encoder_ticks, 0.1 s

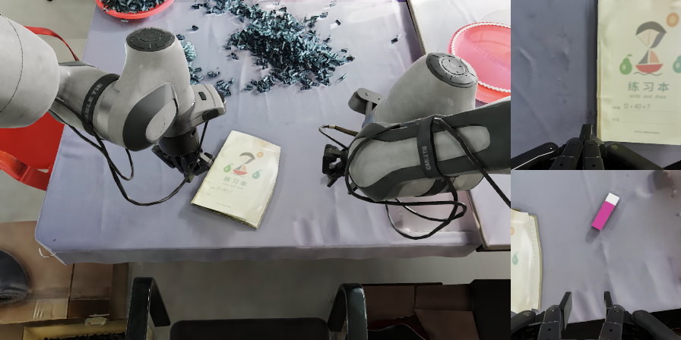R joints -5 15 26 -136 9 160 27, 500 -154 110, 11 22 -97, -22 -94 -24, 40. L joints -14 29 -13 -117 5 146 -6, 540 146 61, -2 -7 -100, -36 -93 7, 1. Camera 19 13 871, 55 0 -83, 2 -100 2
1991,2220,2339,501,2154,3867,2353,40,1887,2379,1900,714,2100,3706,1982,1

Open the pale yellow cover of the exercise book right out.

2028,2242,2344,512,2164,3889,2409,40,1886,2380,1901,716,2100,3702,1982,0
